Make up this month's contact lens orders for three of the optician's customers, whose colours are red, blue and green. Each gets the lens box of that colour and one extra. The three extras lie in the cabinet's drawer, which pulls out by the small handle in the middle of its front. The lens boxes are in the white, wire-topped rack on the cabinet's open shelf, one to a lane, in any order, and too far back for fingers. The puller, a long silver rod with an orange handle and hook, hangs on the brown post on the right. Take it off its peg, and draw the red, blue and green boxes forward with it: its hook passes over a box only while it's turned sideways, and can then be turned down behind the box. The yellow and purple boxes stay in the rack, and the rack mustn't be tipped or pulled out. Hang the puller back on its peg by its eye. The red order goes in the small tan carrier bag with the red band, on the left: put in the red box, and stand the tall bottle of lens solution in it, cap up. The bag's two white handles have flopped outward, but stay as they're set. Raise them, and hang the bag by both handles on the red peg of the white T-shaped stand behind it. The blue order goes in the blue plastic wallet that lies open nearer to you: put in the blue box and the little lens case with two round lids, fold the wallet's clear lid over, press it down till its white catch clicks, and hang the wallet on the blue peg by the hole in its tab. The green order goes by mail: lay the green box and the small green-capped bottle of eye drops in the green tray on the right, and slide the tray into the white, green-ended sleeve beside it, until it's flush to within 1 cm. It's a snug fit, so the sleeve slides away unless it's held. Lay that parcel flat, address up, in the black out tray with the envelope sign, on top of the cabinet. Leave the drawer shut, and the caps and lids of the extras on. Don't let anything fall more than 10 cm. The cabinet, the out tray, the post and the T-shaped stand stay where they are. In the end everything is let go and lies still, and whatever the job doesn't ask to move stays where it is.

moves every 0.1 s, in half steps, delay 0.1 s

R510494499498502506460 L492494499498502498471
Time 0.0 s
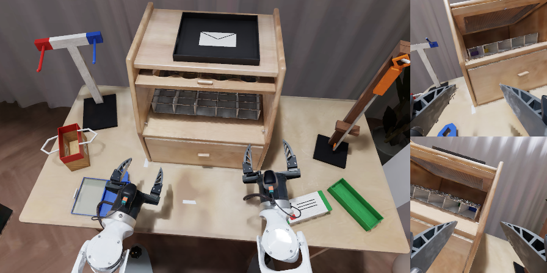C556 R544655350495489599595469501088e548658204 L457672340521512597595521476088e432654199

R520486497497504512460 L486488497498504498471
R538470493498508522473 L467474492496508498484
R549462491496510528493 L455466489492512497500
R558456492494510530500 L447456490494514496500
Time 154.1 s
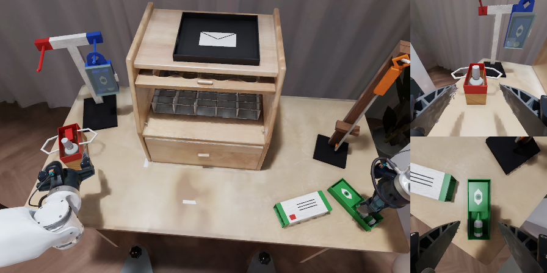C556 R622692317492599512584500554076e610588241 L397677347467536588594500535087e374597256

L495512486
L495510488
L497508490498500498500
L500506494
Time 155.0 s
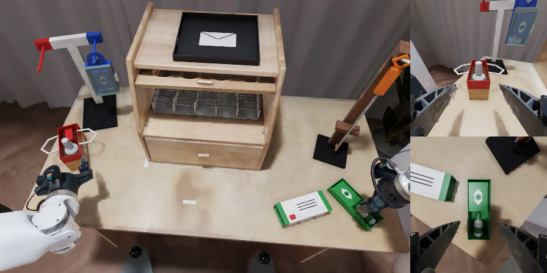C556 R622692317492599512584500554076e610588241 L395679345467538587594500535087e374598255

L488524535
L483530545
L479532550
L479532550
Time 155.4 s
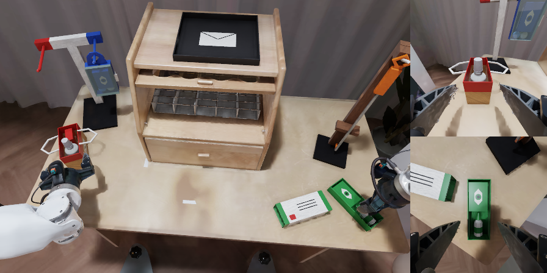C556 R622692317492599512584500554076e610588241 L393685352468538587594500535087e377600261

L480522552
L480510556
L483492545
L488480531e498502494
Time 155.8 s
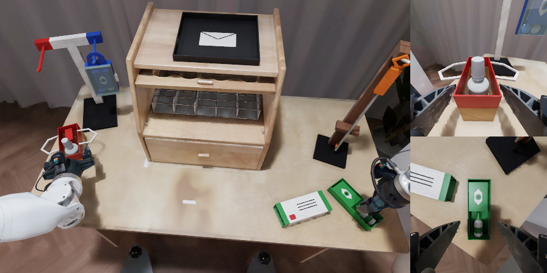C556 R622692317492599512584500554076e610588241 L389689362468538586594500535087e380602266

L495466516e489494483
L496458506
L502454504
L502452506
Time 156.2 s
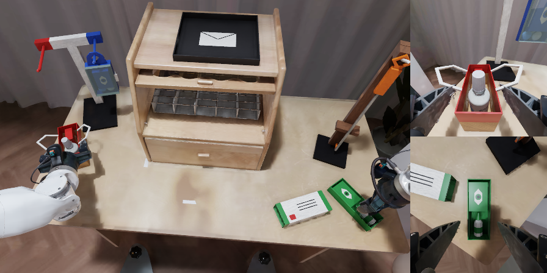C556 R622692317492599512584500554076e610588241 L388683364467539586594501535087e378601264

L502464504
L500476504
L500488502502500500465
L500492502502500500465
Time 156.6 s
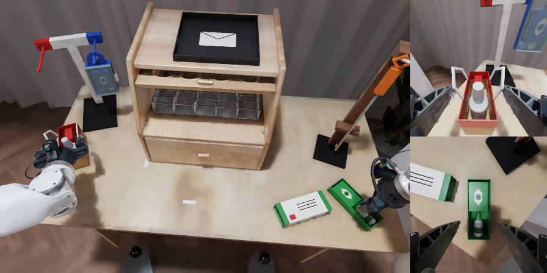C556 R622692317492599512584500554076e610588241 L388678364468538587594500535080e377599261

L500496502500500500478
L500496502500500500495
L500496502
L500496502
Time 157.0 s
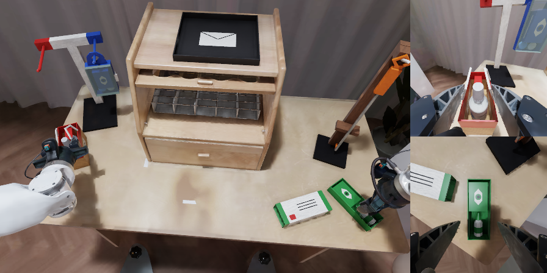C556 R622692317492599512584500554076e610588241 L388677364468538587594500535053e377598261

L500496502
hold
hold
hold
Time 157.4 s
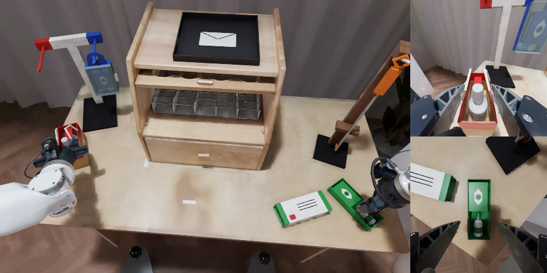C556 R622692317492599512584500554076e610588241 L388677364468538587594500535053e376598261

hold
L502500498500500500514
L504500494500500500514
L510498475500500500508
L513496461
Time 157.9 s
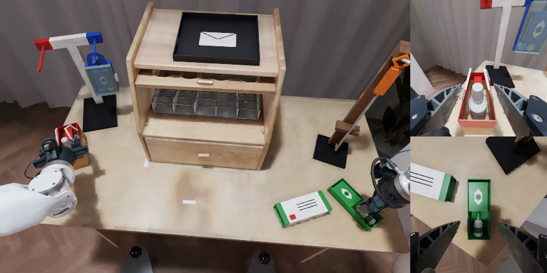C556 R622692317492599512584500554076e610588241 L389676363467538587594500535065e376598260

L512502469
L510500477500504500500
L510500475498506500500
L508502475
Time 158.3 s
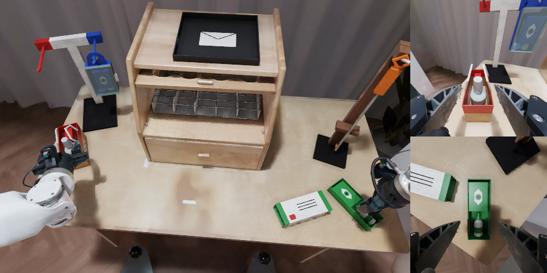C556 R622692317492599512584500554076e610588241 L391676357468538587594500534066e375597257

L511500481498504500500
L507500487
L503502492494516502460
L504504496490530505460
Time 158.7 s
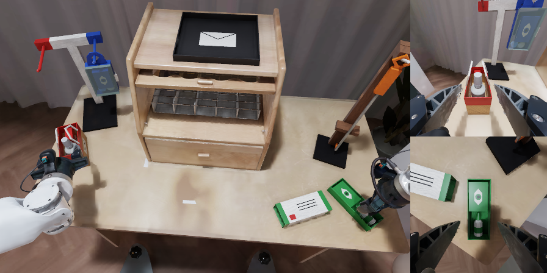C556 R622692317492599512584500554076e610588241 L392675354472539588596501530059e373596253

L496504496490532505464
L496504500488532505482
L492504501488532507493
L494500500490532507500
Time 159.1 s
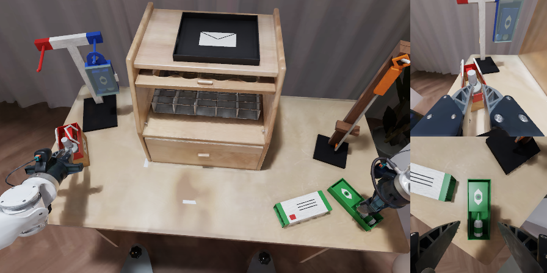C556 R622692317492599512584500554076e610588241 L393677354493546588600505505016e371594244

L492500503490530507500
L494500502488532505500
L494500502488532505500
L490498503490530507500
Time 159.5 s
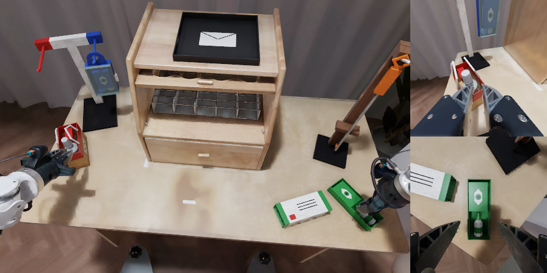C556 R622692317492599512584500554076e610588241 L394677354514554583597508479016e370593240

L492500503490532507500
L490502503490532505500
L492502505488532507500
L494502504488532507500
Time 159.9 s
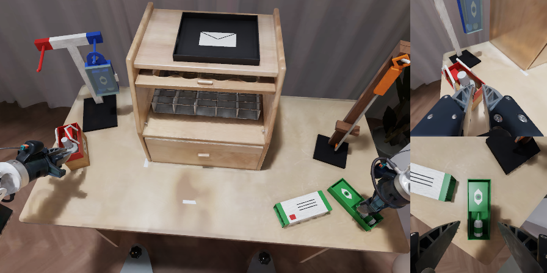C556 R622692317492599512584500554076e610588241 L394678353531561573589509455016e370593242

L494500506490532505500
L492502505488532507500
L492500505488532507500
L494500504490534507500
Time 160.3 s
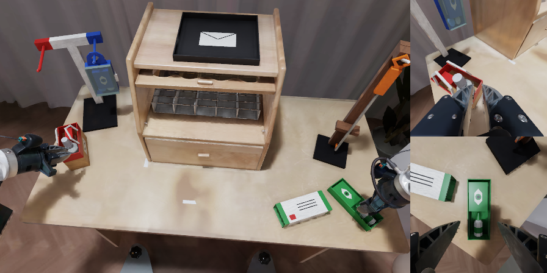C556 R622692317492599512584500554076e610588241 L394678353545569557574507433016e372593249

L492502505490534507500e517516547
L492504503488532507500e522520551
L494502504490530505500
L494504504490530505500
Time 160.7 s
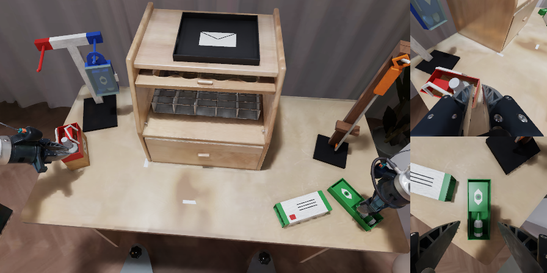C556 R622692317492599512584500554076e610588241 L394678353555574538554503416016e376595259

L492506503490522505500
L492506501492514505500
L494508496496506504500
L496508496
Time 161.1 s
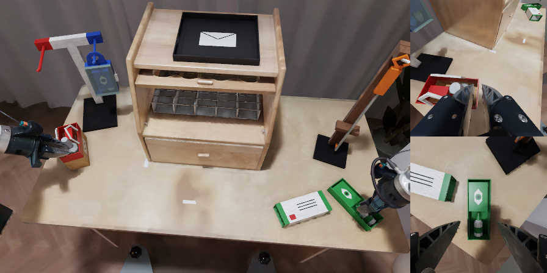C556 R622692317492599512584500554076e610588241 L393678354558577526541500409016e381597269

L498506496
L498504496
L498504496
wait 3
L500510500
L500520502
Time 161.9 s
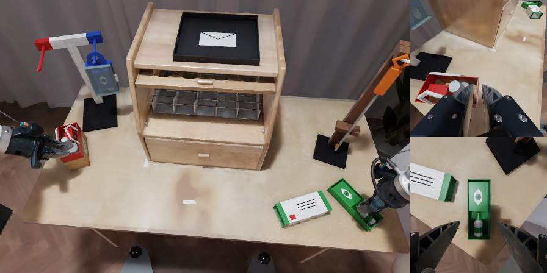C556 R622692317492599512584500554076e610588241 L393679354557578526541500409016e381597269

L502530504
L500538504
L500530502
L500520502
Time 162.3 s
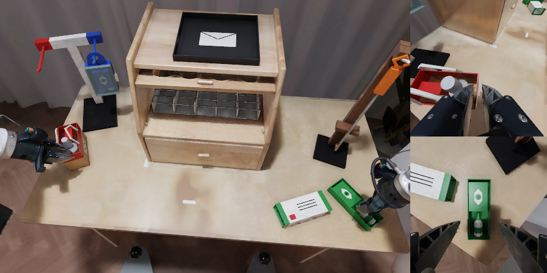C556 R622692317492599512584500554076e610588241 L393685354558578525541499409016e383600271

L500508504502500500484
L502502504502500500484
hold
hold
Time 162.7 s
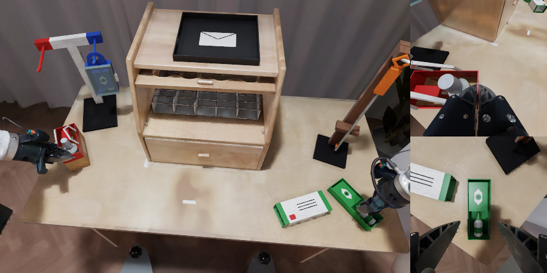C556 R622692317492599512584500554076e610588241 L392687354557578526541500409002e384601272

hold
hold
L502490502
L502482502
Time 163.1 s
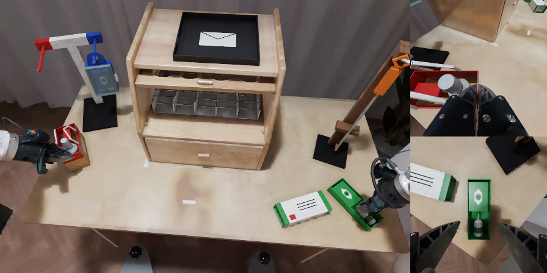C556 R622692317492599512584500554076e610588241 L393687354557578526541500409002e383601272

L500462502
L498448502
L500454502
L502468502
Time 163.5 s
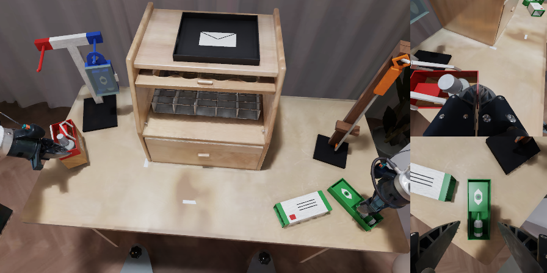C556 R622692317492599512584500554076e610588241 L392680354557578526541500409002e381598269

L502484502
L500492502
L500496502
L500496502
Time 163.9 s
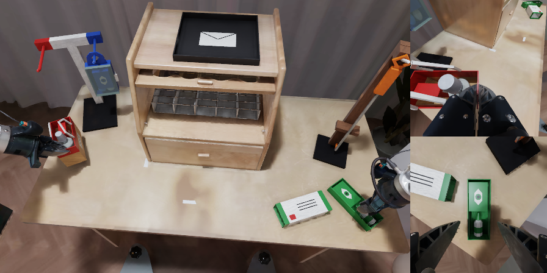C556 R622692317492599512584500554076e610588241 L393678354557578526541500409002e380596268

L500496502
L500496502
L500496502
L500496502
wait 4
L504498506500494500499
L507496512502488498499
L518494523506480496499
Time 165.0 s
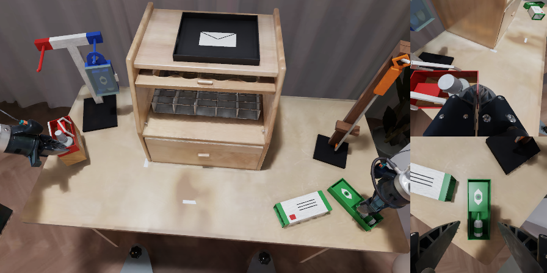C556 R622692317492599512584500554076e610588241 L393677355557578528544500410002e380596267

L526492532508472495499
L534488534508470495499
L537488536508468495499
L535488536508468495499
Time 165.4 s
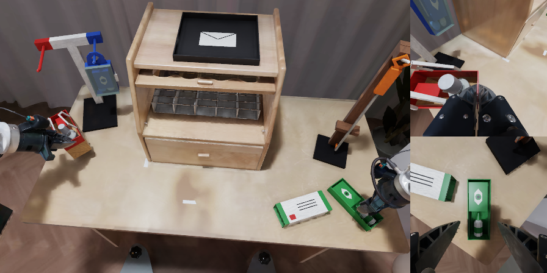C556 R622692317492599512584500554076e610588241 L397675362550575544563503422002e377595262

L534488532508468493499
L530482530506468494499
L528480526504470496499
L524470526504468496499
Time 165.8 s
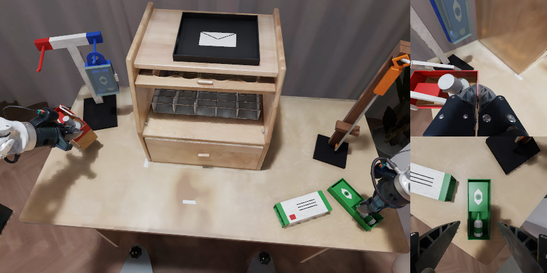C556 R622692317492599512584500554076e610588241 L402672369539571559581504441002e375594259

L520462525502468496499
L516452523502468496499
L513446521502468494499
L509446517500468496499
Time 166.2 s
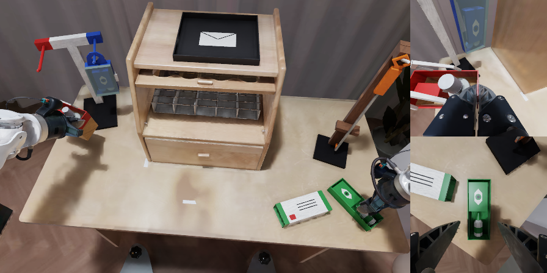C556 R622692317492599512584500554076e610588241 L405664375525569568593502464002e375593258

L505446518498468498499
L503448520496468498499
L504450522494468498499e510506523
L497454520492470501499e514508529
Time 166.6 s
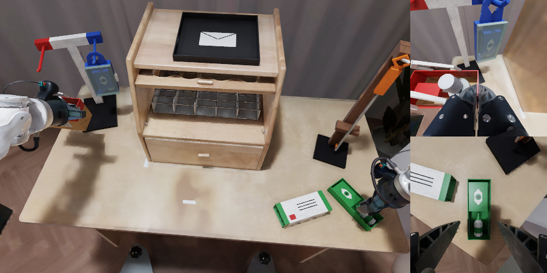C556 R622692317492599512584500554076e610588241 L404654378508571570599499490002e376592260

L493458521492470499499
L487462521492468501499
L485462521490468503499
L491472517492478503499
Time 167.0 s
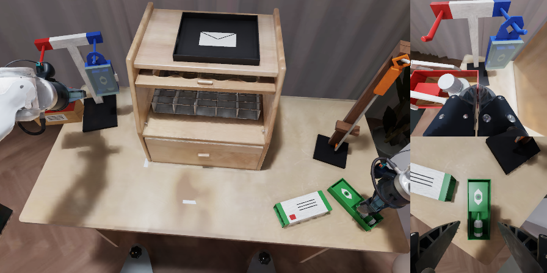C556 R622692317492599512584500554076e610588241 L402646382492576564599499514002e379592266

L493480513496486500499
L494492504498492500499
L498496504
hold
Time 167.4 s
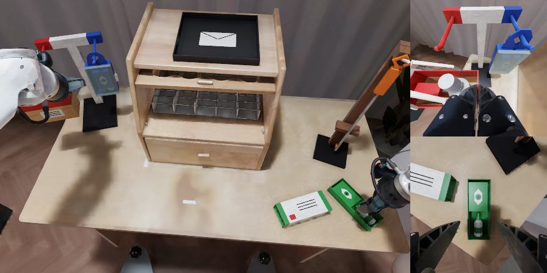C556 R622692317492599512584500554076e610588241 L400642383486578561597500523002e382591271

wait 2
L499500510
L497500518
L492500535500502500499
L489500549
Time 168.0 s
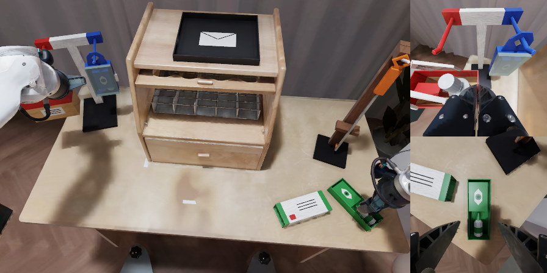C556 R622692317492599512584500554076e610588241 L400642387486578561597500522002e384591274

L482502555
L480504558
L480504554
L483504545
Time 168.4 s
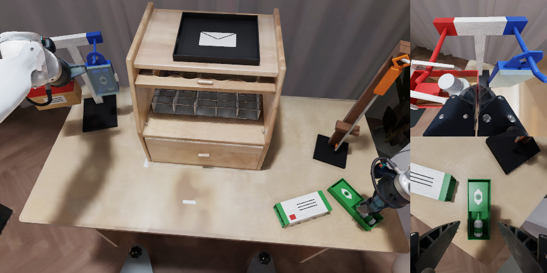C556 R622692317492599512584500554076e610588241 L398642398487578561598500521002e391591282

L484504535
L484508527
L485510521
L489510515
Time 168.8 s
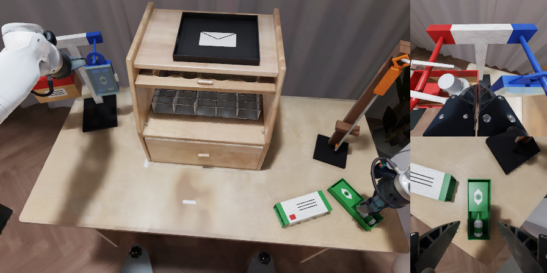C556 R622692317492599512584500554076e610588241 L396643406487578561598500522002e398591288

L494506506
L494510500
L496516500
L496520498e504494504
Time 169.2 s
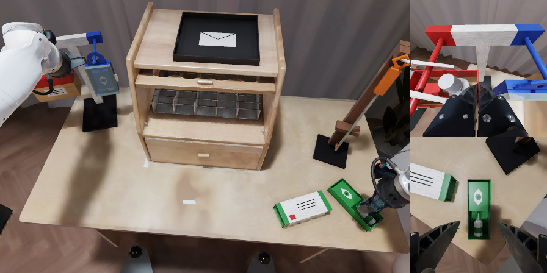C556 R622692317492599512584500554076e610588241 L394644407486578561597500522002e400591289

L498516498e502492502
L494508498
L496510500
L498508500498500500514
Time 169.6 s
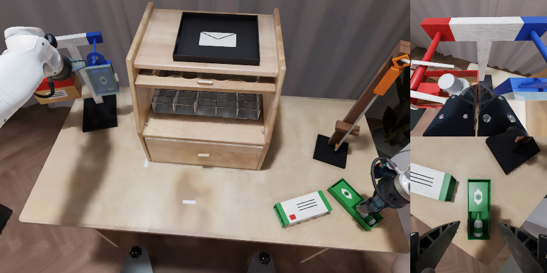C556 R622692317492599512584500554076e610588241 L394646407486578561597500522002e400590289

L498508498498500500514
L500506498500500500510
L498504498
L498506496
